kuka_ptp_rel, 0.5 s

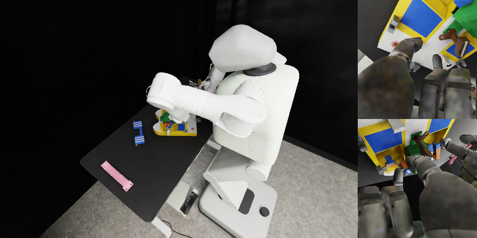R joints 112 -36 -63 110 -58 -52 -25, 405 -107 125, 14 47 -87, -97 26 -2, 15, tips -42 -84 194, -41 -105 194, -24 -79 96, -4 -83 91, 16 -88 80. L joints 115 -18 -60 106 -115 -17 -18, 351 10 114, 25 -2 -97, 39 -91 12, 30, tips -44 75 197, -44 114 197, -25 76 100, -5 79 94, 14 83 85. Camera -22 656 935, 36 -57 -74, -84 -54 0

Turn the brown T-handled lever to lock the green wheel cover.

R: PTP_REL {A1 0.24, A2 -5.06, A3 -1.12, A4 -0.65, A5 -1.51, A6 2.01, A7 3.58}
R: GRIP(16.1)
L: PTP_REL {A1 -0.71, A2 -0.95, A3 1.45, A4 -0.61, A5 4.32, A6 0.42, A7 0.42}
L: GRIP(30.5)
